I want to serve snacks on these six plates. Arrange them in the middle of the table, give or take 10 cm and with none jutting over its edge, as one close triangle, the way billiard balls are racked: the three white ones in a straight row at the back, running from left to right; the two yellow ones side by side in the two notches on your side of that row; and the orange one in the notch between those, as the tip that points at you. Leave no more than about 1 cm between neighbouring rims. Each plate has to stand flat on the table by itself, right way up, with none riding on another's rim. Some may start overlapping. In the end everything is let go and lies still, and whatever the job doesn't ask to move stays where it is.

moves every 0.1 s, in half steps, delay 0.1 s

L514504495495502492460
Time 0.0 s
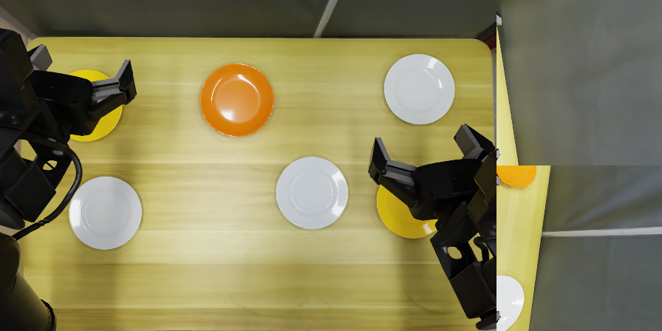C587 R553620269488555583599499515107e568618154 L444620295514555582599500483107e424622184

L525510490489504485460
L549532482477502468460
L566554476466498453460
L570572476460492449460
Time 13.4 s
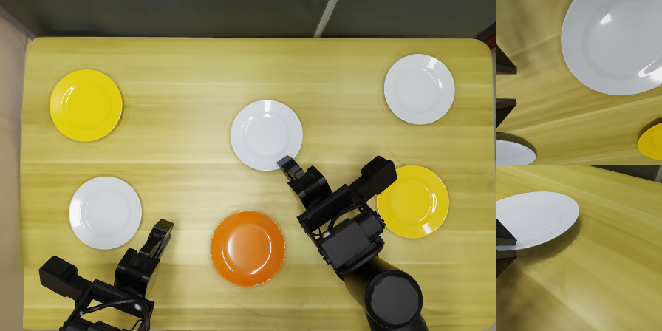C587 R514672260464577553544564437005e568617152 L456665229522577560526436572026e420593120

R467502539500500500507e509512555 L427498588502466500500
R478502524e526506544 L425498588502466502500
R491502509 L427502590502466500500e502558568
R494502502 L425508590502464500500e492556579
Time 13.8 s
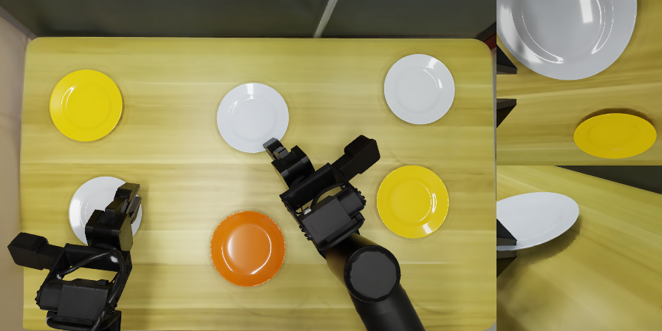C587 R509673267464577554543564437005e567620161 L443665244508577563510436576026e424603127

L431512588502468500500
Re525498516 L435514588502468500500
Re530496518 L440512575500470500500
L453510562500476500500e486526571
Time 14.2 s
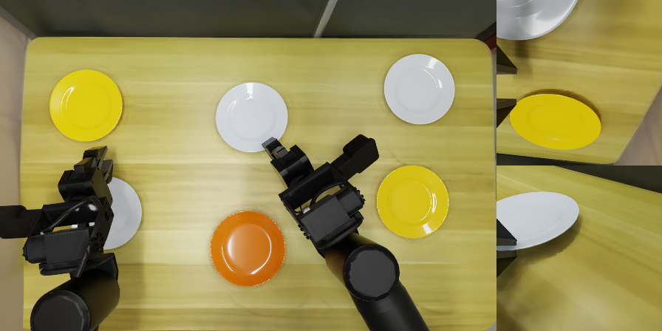C587 R508673267464577553543564437005e570620163 L426668263490577563489436576026e425615144

L469508541500486500500e466512551
L488504525500494500500
L499504510
Re519496510 L502504504e493500507
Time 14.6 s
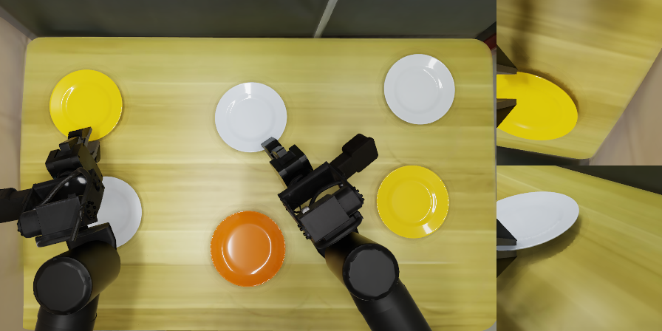C587 R508673267464577553544564437005e571619164 L419669271484576562481435574026e423618154

Re517498509 L504504500e490498503
hold
hold
hold
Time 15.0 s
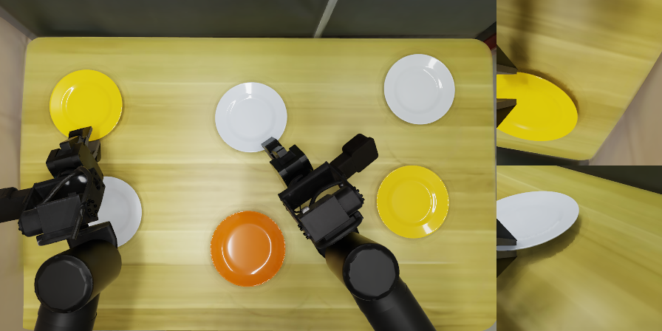C587 R508673267464577553544564437005e572619165 L419669271484577562480436574026e422618154

hold
R498504496 L502512500
R493508493 L502524500
R495510492 L502524502
R495510492 L502518504e479498512
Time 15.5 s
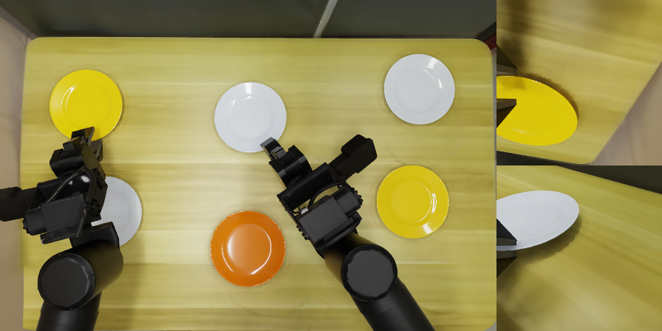C587 R508673267464576554544565437005e573619165 L419672271484577562480436574026e422618155

R498506494498500500515e513498507 L499510514e472498520
R500504494498500502515e517496507 L494504523
R505496492500498500510 L495502516500502500474
R509492487 L499502506500500500474
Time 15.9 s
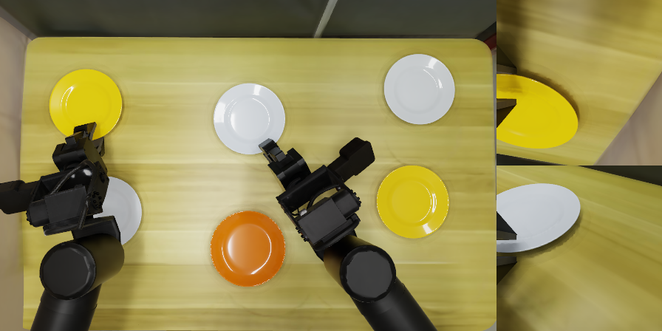C587 R508674266464577553543564437018e574619165 L419674274484577562480436574020e419618158

R514474477 L498498500500500502485
R520456472 L498498498500500500493e484496503
R513468483 L500492498500500500494e480494504
R504490496 L500484498500500500494
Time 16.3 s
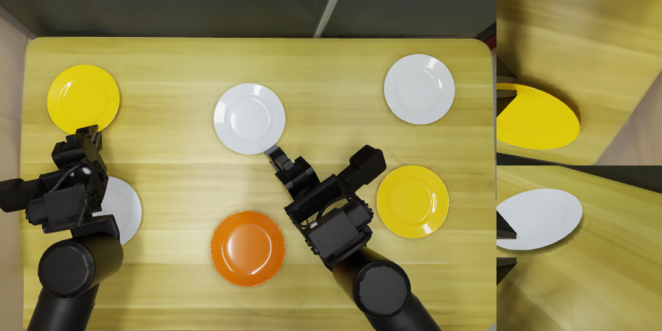C587 R510669262464577552544564437019e578617162 L419674274484576563481435574007e418618159

L502488500
hold
hold
hold
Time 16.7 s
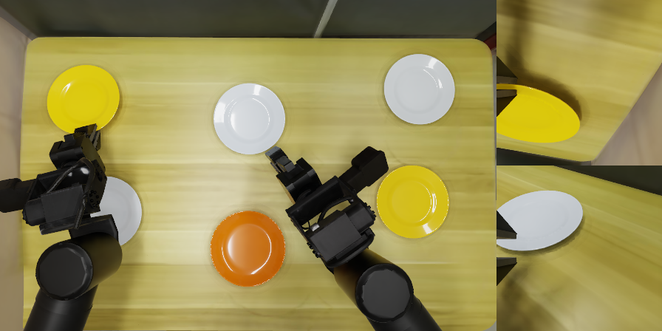C587 R510669261463577552544564437019e579616161 L419672275484576563481435574006e416618159

R513496493500504500507 L509500487498504502494
R527494486502508500507 L520500478498508502495
R557492465500516500500 L553502456498516500495
R580488449500524500500 L575502436500524498495
R592490442500526500500 L586504427498528498495
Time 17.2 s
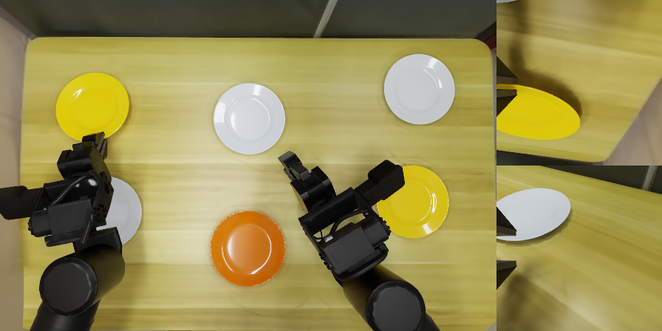C587 R519667257468576556538565434025e581613154 L426671269488576564487435575006e415616154

R589492440498526500500 L584504425498528500495
R592496442498526500500e509448417 L586504427498528498495
R589500440498526500500e503444419 L586506425496528498495
R593504438498528500500 L586506427498528500495
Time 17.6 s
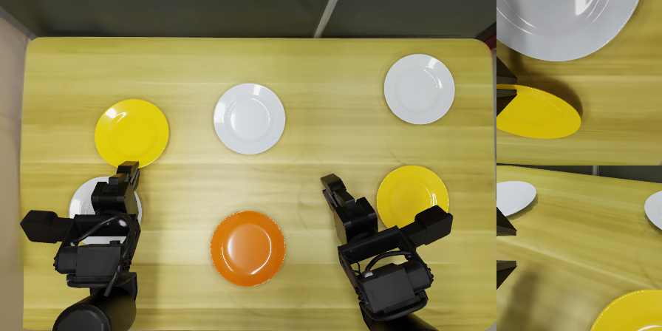C587 R538665246480576562524565428025e586603138 L442671255501576565502435576006e413610144

R593502440498526500500 L586508427498528498495e505476457
R593506440498526498500 L586508429498528498495e507478461
R594508442500526498500 L586508429498528498495
R591514440498526500500 L575508440498524498495
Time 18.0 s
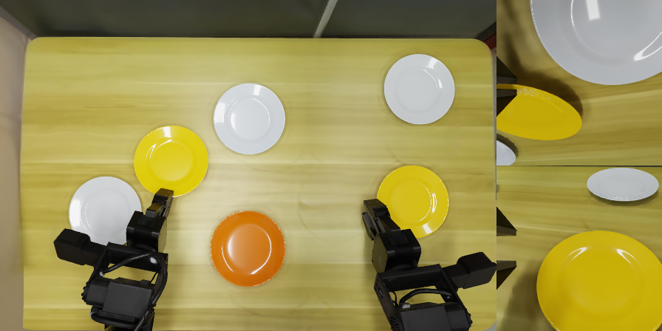C587 R557665235492576565509565425025e587591125 L459671242514576564518435574006e412606137

R594518442498526500500e478454454 L558506451498518500495
R578518451498522498500e473468462 L539504467498512500507
R565520459498518498500 L526506478498508498500
R540512475500512500500 L513504489
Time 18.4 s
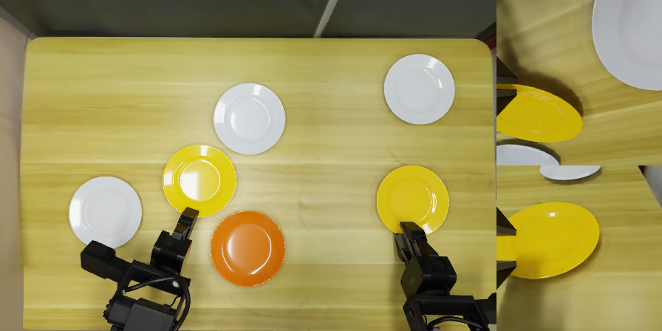C587 R573668226502576565497565424025e585583118 L469672234521576561525435572006e412604134

R527508482498508498500 L505502494
R511504491 L502502496
R504502496
hold
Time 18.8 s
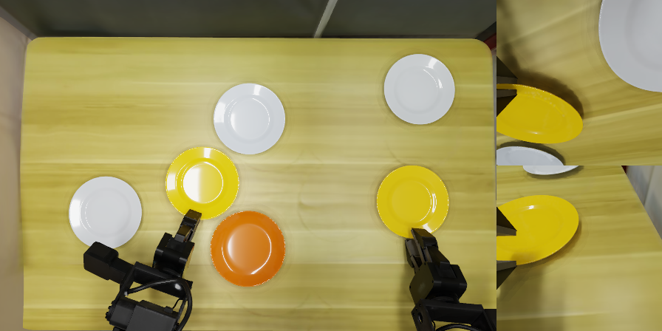C587 R579670223506577564493564424025e583581116 L470672233522576561526435572006e412604134

hold
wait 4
R500514498 L510504501
R498524498 L516506503
R494522504 L520506504
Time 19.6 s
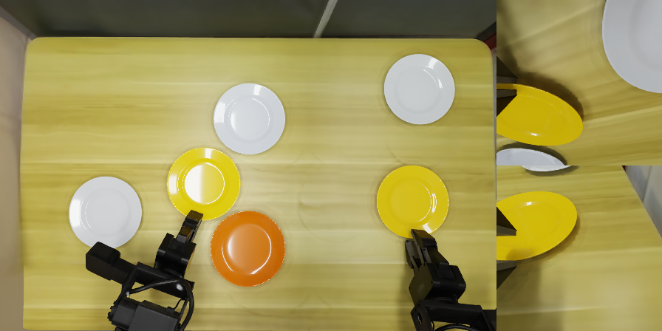C587 R579672222507577564493564423025e583582116 L472673232522576560527436572006e413604134

R495516510 L520506504
R497510518 L514502505
R500504526 L508500503
R499502518500498502474 L502500504
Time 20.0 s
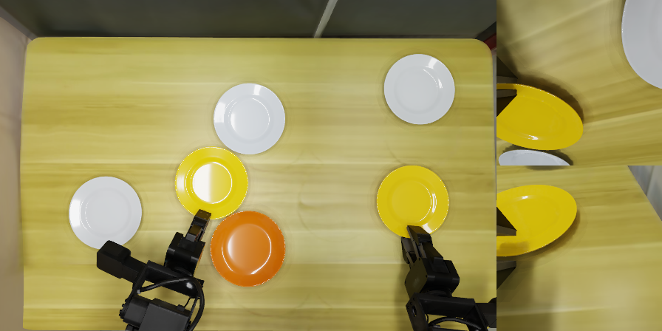C587 R579674224507577564493564424025e583585118 L475674233523576560527436572006e416606135

R499502508500498502474
R500500504502500500486
R498498502500500500493 L498498504
R498490502500500500493 L498498504
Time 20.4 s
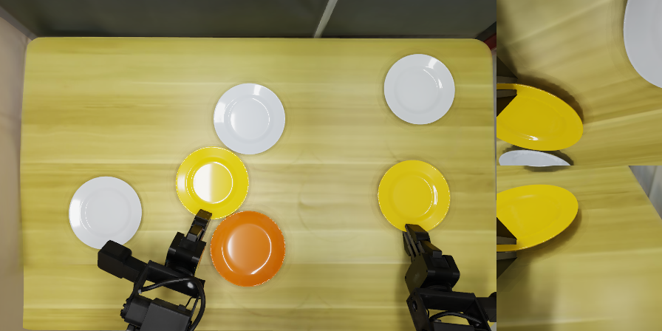C587 R579675225506577564493564424007e583586119 L475674233523577560527436572006e416606135

R498484502500500500493
R500488500
R500494500
hold
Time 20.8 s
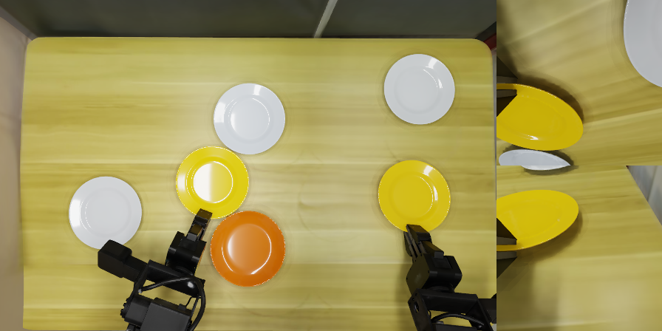C587 R579673225506577564492564424007e583585118 L475674233522576560527436572006e416606135

hold
hold
R486498503500496500494 L500500500500500500514
R472498504500492500494 L500500498500500500514
R434498507500482502494 L497496490500500500511
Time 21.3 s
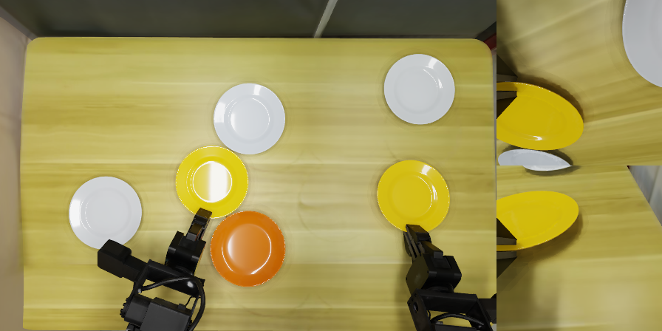C587 R578673225506577564494564424007e583585118 L475674233522576560527436572009e416606135

R404498510500474502494 L495494482
R393498513500470502494 L490476473
R393498515500470502494 L487458467
R395500517500472502494e483532515 L472466472500492500506
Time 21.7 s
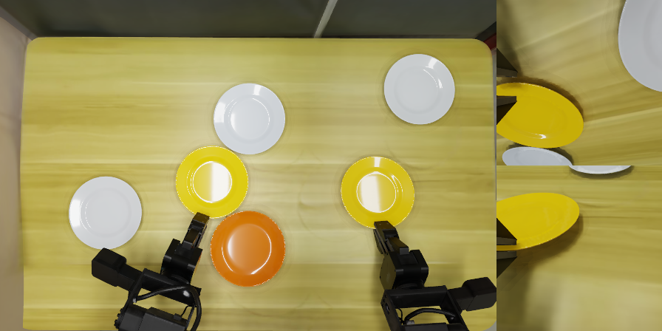C587 R563672227496577564506564424006e584587120 L474672230522576561526435572020e414604133

R393500517500472502494e477536516 L456480480498484500506
R397504517500474502495 L432484480498474500500
R397506517500472502495 L414484477500466500500
R413506515498476502495 L408492474500462502500e518454452
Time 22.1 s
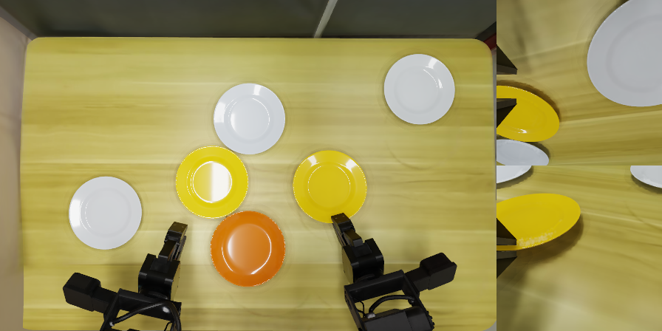C587 R542672231483577562522564427006e581594124 L465666226515576563517436574025e412597127

R429504514500482502495 L408500474498462502500e524460454
R453502510500488502507 L407510472498462500500
R468502505498492502500 L406514476500462500500
R486502501 L422518478500470500500
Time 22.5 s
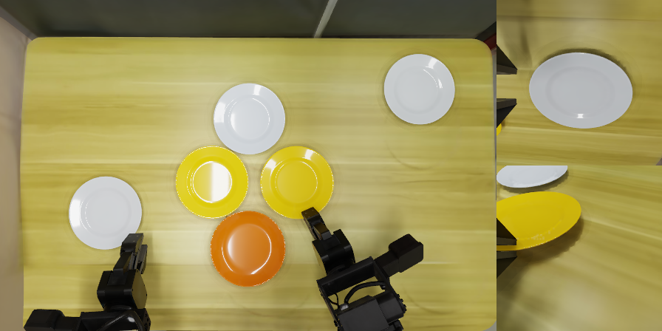C587 R528672233474577559531564430006e579600129 L445665221497576564496436576025e416590118

R494502500 L438520483500476502500
L459518487498486502500
L477512492500492500500
L488504497
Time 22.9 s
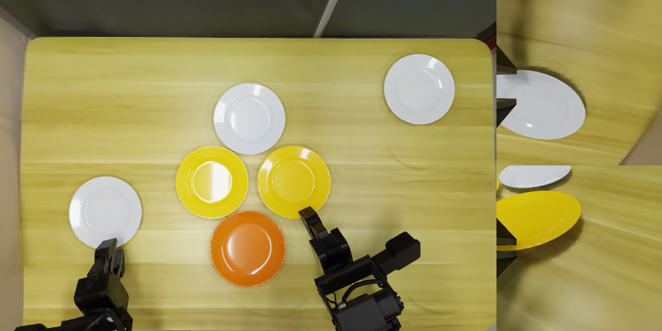C587 R526673233473577558532564430006e579601130 L432669218485577563482436574025e418588116

L496502496
hold
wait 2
R490502499 L498512498
R484506497 L496524496
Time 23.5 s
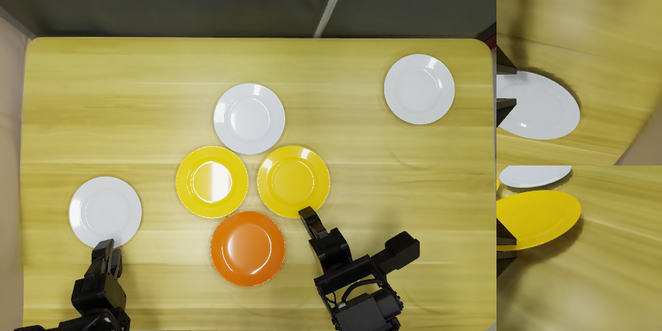C587 R526673233473577558532564430006e579601130 L431670217484576563481435574025e418588116

R484508497 L496524500
R486506497 L497518506
R490504499 L497510516
R494502499 L496504524e486522521
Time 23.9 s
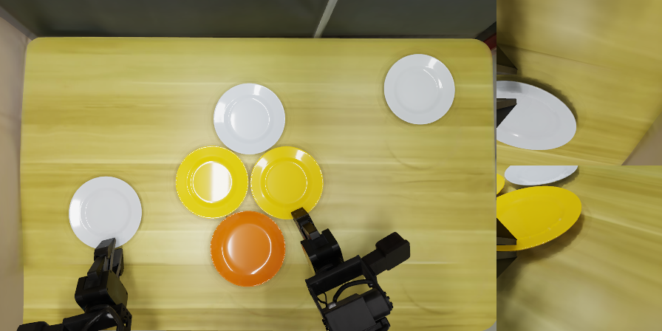C587 R523674233473577558532564430006e577602130 L430674218484577562481436574025e418589117

L497502518500500500475e483516517
L501502508500502500475
L504500500498500500486
L502498500498500500495
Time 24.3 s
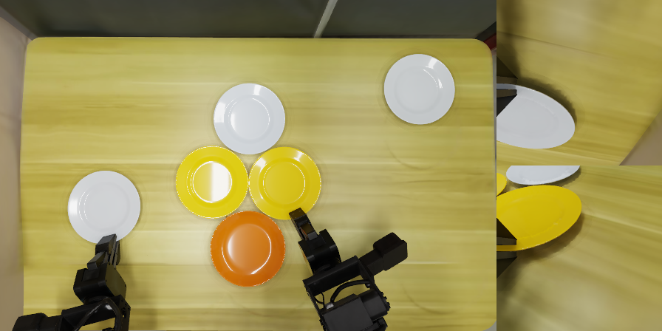C587 R522674233473577558532564430006e576602130 L429674220484576563481435574006e416591120

Re511500507 L504492500500500500495
Re511500507 L504484500500500500495
L504490498
L502496498
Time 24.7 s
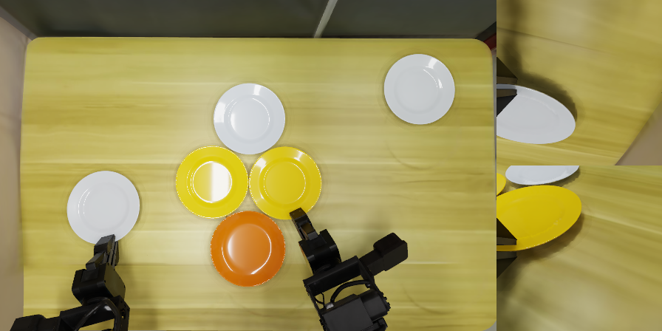C587 R522674233473577558532564430006e577602131 L429672220483576562481435574005e416591119

L502500498
hold
hold
R500500500502500500514 L505500516
R502500500502500500514 L510500529
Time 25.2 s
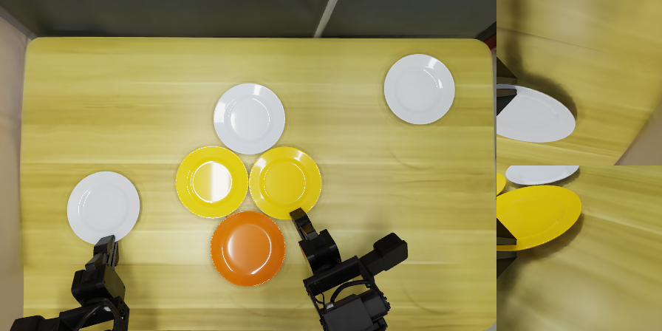C587 R522674233473577558532564430006e577602131 L429672220483576562481436574005e416591119

R505498490500500500510 L524498566500502498496
R508494481 L534498596500504498496
R512474475 L545494611504510500496
R514456473 L551496606504514500496
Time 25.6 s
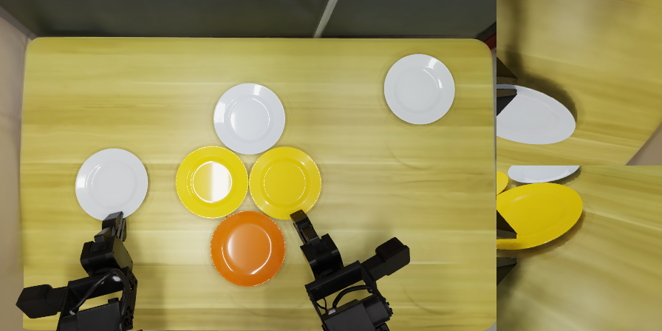C587 R523673230473577558532564430019e579601129 L434672234485577562483437575005e419602128

R530470500500506500506 L556498598502520500496
R545490530500510500506 L558498592502526500496
R569498562502516498500 L559500579502532500496
R587498579504522498500 L556502572500536500496
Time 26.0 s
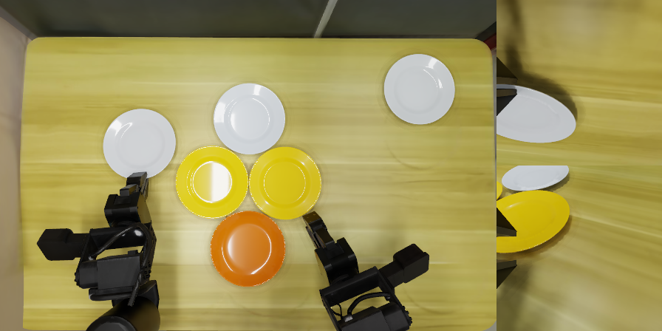C587 R530669232475577559528564428024e582598128 L446672253496577564495436577005e419612143

R593498587504524498500 L545502555500532500496
R591498585502522498500 L534500541502528500496
R593498587502522498500e487534539 L522502524500520502507
R593498587504524500500e483536542 L511500517500512502500
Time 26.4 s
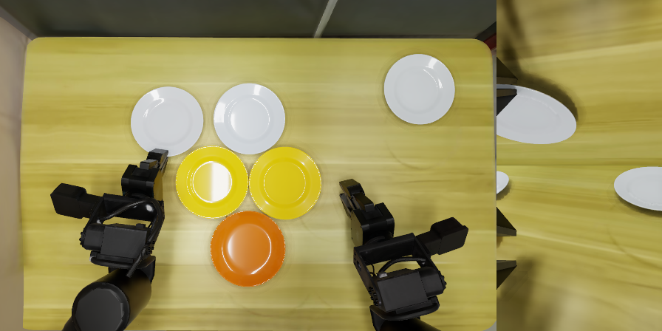C587 R548670248486577562517563425025e582604136 L454672263510577564511436576005e414615153

R593498585504524500500 L509500507
R593498585502524498500
R593496587502524498500
R591496587502522500500
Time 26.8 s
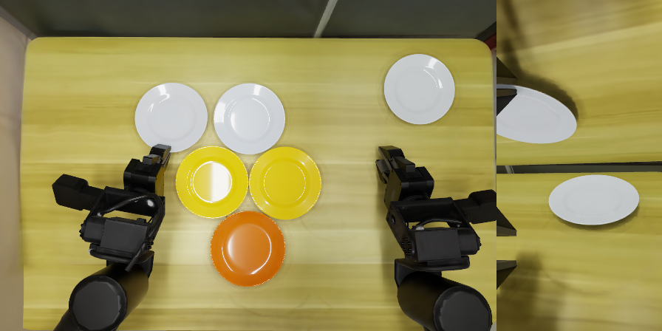C587 R567670264497577563504564423025e581610146 L455672265512577563514436575005e413615156

R576496572502520500500
R563494559504516500500
R539498539502510500500
R528498526502506498500
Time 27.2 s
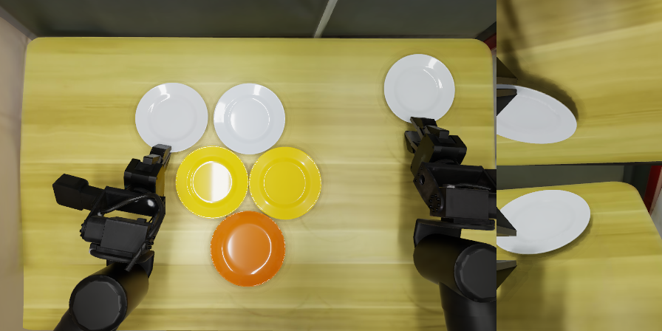C587 R580670277504577564494564423025e581614157 L455672265512577563514436575005e413615156

R513498513
R506498505
R502498502
hold
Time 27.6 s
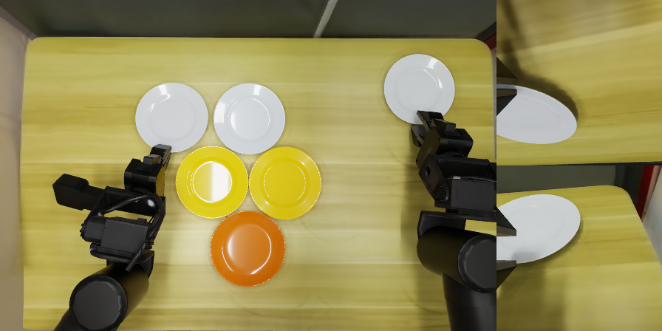C587 R583670279506577564493564424025e581615159 L455672265512577563514436575005e413616156

hold
R504510500 L504504498
R504522498 L508506497
R500524500 L512508497
R496518502 L514506499
R495510514 L510504499
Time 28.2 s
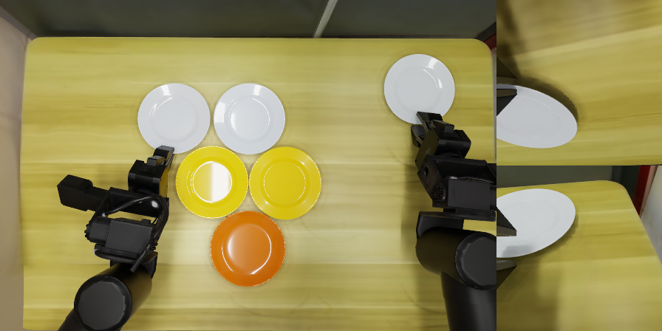C587 R584673279507576564493565424025e581615160 L457674264512577563515436575005e414616156

R498506522 L506502500
R495502516500500502475 L502500500502498500515
R495502506500500502475 L500500500502498498515
R494502500498500502487 L499496490500500498511
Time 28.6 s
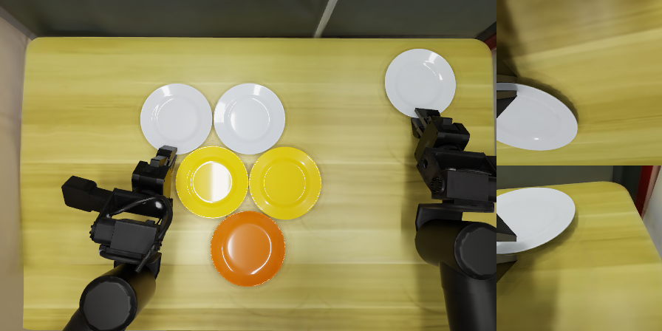C587 R584674282507576565493565424009e581616163 L458674264512577563515436575013e415616155

R496500498 L495492482
R496494496 L492472475
R496486496 L492454471
R498488498 L495468482
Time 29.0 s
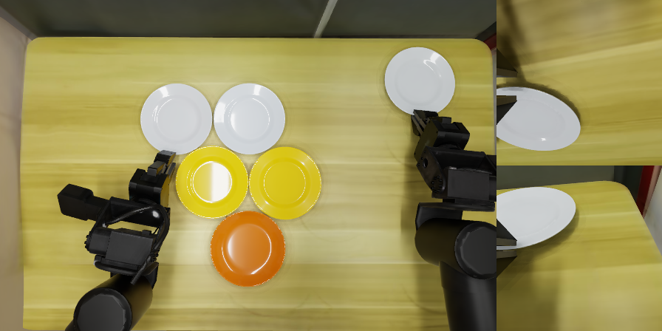C587 R584673282506577564493564424005e581616163 L458671260512577563515436576019e413614152

R500494500 L496490496
L494498502
L496496502
L496496502
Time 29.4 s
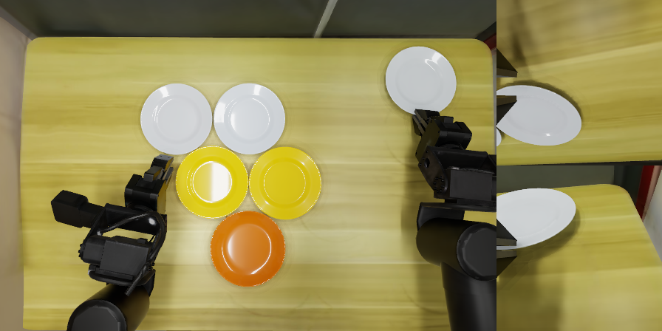C587 R584672282506577564493564424005e581616163 L457668258512577563515436575019e412613151

L496496502
hold
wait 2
R487500493500496500496 L491490511500496500507
R475500488500492500496 L482480522500492500507
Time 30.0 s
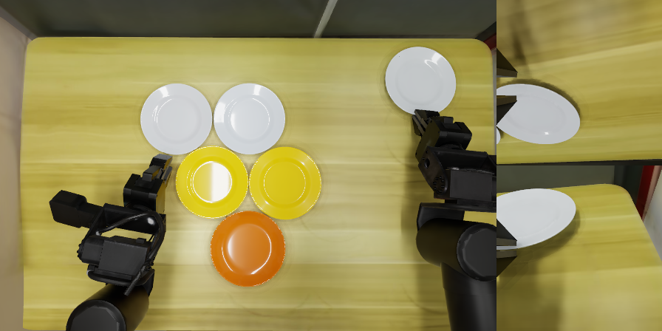C587 R583672282506577564493564424005e581616162 L456668259512577563514436576020e412613151

R442500473500480500496 L458452550502486500540
R414498459502472498496 L438430571502480500540
R404500452500470500496 L440430573504480500540
R404502452498472500496 L455444560504484500540
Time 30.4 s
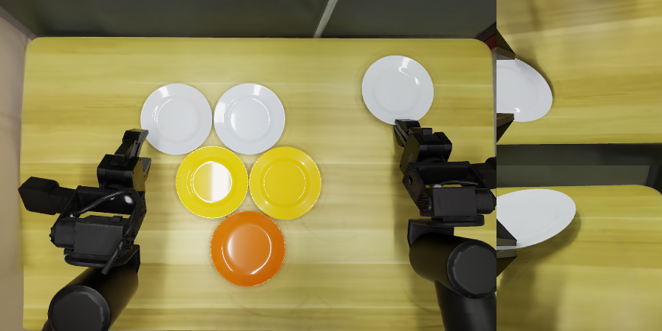C587 R571672276497576565504565424005e582614157 L447659268505577563506437577061e412615156

R406502456500472500496 L473464538502490500533
R402506456500470502496 L484474525502494500520
R419506463500474500496 L493488511502498500507
R435506471500480500496e489500487 L499494506e510504497
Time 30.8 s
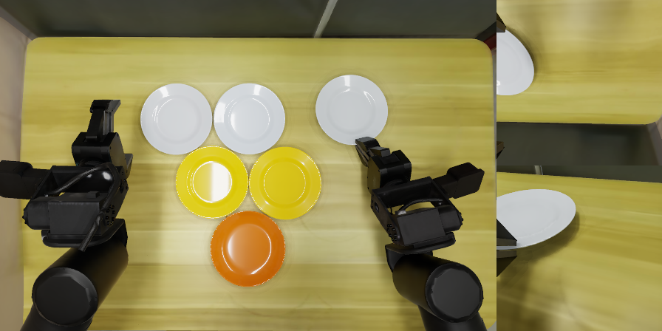C587 R552672267484576562519564426005e583612152 L441652275501577564501436577099e413617162

R456504482500486500507e485502491 Le510504497
R471502488500492502500
R486500495
R492500497
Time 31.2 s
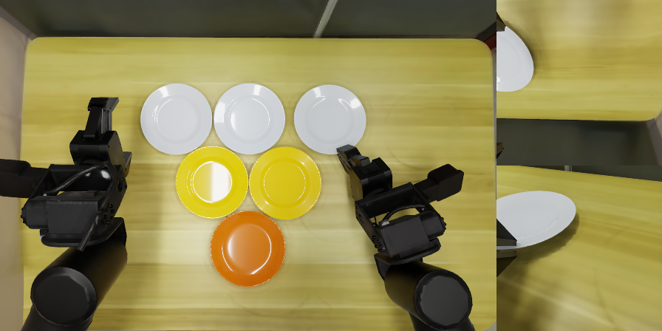C587 R545673264479576561526565428005e581612150 L441651275501576565501435576100e414617162

R496500498
R496500498
R496502500
R496502500
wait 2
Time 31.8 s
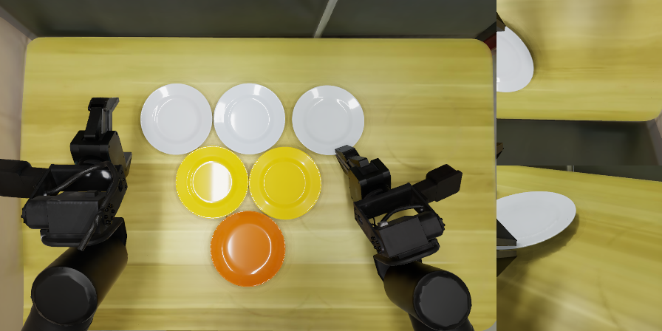C587 R544673264478576561526565428005e581612150 L441652275501576565501435576100e414617162

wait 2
R494504499
R490506499
R488508499
R490506499
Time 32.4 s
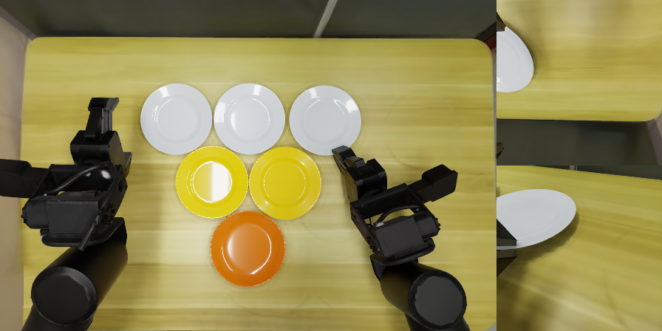C587 R543673264478576561526565428005e580612150 L441652275501576565501435576100e414617162

R492504499
R496504500
R500502500500502498515
R502500498500502498515
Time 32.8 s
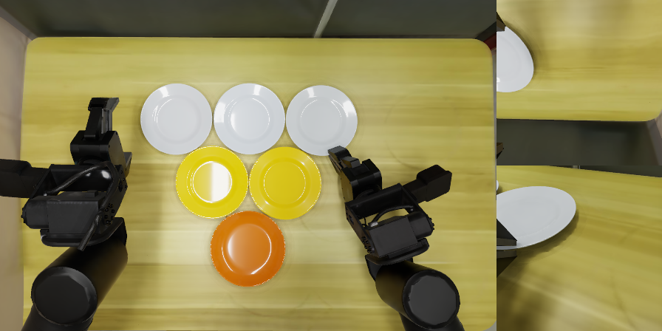C587 R541674264478576561526565428007e579613150 L441652275501576565501435576100e414617162

R503496490498500500511
R506494481
R514474475
R513456469
